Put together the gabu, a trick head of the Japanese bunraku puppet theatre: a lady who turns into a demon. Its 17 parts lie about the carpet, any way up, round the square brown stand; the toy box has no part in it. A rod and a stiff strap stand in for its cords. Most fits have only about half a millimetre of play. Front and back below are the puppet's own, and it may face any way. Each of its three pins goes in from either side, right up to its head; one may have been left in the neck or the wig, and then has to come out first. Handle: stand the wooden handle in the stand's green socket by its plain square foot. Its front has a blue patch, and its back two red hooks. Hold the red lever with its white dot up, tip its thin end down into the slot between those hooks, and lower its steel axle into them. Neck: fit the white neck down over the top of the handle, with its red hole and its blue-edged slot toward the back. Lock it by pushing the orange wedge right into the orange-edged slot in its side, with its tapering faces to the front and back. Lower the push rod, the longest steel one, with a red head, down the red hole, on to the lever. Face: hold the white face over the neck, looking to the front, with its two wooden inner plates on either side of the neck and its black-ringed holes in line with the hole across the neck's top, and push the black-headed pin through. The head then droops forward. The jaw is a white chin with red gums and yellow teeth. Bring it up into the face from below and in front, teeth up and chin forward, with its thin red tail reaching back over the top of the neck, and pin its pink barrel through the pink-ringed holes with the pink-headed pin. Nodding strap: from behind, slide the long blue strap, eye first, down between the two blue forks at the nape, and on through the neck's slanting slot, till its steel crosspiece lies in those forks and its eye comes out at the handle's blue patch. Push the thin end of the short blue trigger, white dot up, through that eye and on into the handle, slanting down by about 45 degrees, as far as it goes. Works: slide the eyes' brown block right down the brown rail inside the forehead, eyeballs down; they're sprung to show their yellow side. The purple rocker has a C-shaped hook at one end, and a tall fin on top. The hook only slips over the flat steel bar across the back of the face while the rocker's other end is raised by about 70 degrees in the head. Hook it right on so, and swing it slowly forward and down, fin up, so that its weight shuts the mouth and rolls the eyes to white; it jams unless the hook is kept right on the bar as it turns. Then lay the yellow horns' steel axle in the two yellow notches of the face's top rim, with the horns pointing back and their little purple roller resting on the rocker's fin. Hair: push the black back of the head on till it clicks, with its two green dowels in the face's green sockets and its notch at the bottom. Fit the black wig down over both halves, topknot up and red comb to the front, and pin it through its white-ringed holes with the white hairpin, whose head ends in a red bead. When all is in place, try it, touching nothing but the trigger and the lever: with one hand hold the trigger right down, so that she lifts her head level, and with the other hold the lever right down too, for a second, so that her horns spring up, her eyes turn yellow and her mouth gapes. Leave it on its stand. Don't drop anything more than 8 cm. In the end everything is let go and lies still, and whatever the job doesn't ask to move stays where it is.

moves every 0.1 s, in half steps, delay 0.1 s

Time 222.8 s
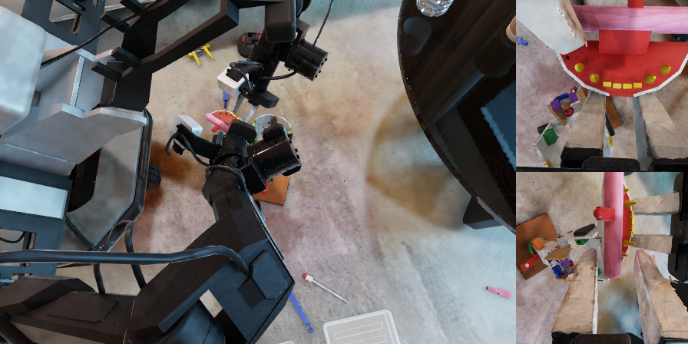C570 R490655327497566575543433561027 L489664336459570441421504561024

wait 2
R500490490
R498482480500498502500
R500464460
R503452446
R517474442494524512500 L496508512502500504490
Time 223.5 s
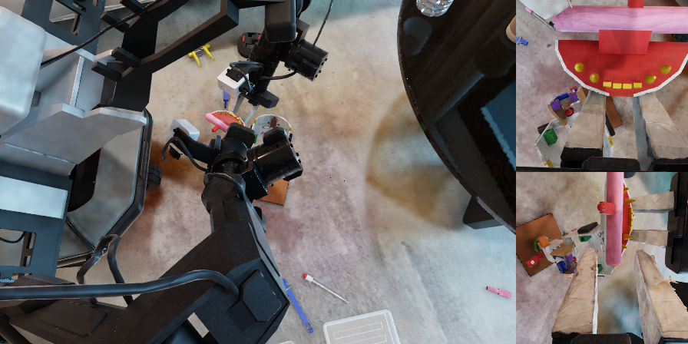C570 R489650322495567574543434562027 L489664336459570441421504561024

R525506446486544528500 L492516524504500508490
R524536456482552536500 L481534552508498518490
R526548462480554536500 L473550574510496524490
R526552466482556534500 L469574592512490532490
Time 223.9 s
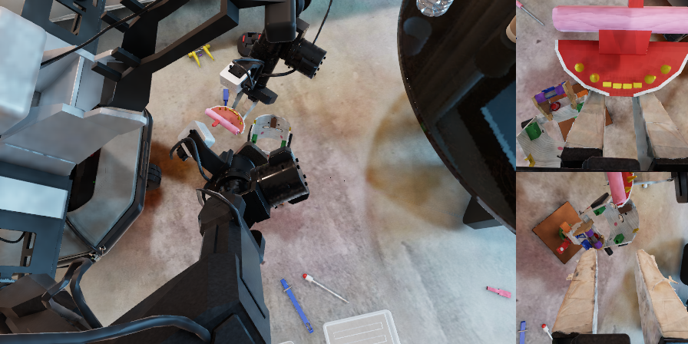C570 R495652312504573568576453545027 L486669344453568443420495559024

R524554468484556534500 L469588598512482536490
R524554466484556532500 L481610586508476532490
R524556464484558530500 L491620570504474526490
R522556464486560528500 L508632542498474512490
